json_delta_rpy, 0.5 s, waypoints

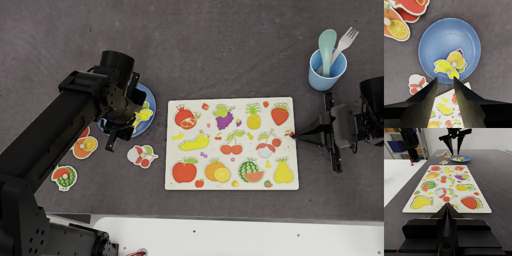R 264 -112 28, -3 91 -41, 100 3 -1, 0. L 298 250 57, 18 1 -98, 93 -32 17, 33. Camera -3 1 842, 33 14 -93, 4 -99 -13

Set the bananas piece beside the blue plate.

{"right": {"position": {"x": -0.1, "y": 0.1, "z": 0.0}, "rotation": {"roll": 0.0, "pitch": 0.1, "yaw": 0.1}}, "left": {"position": {"x": 8.6, "y": 2.7, "z": -1.1}, "rotation": {"roll": 0.2, "pitch": -1.1, "yaw": 1.5}}}
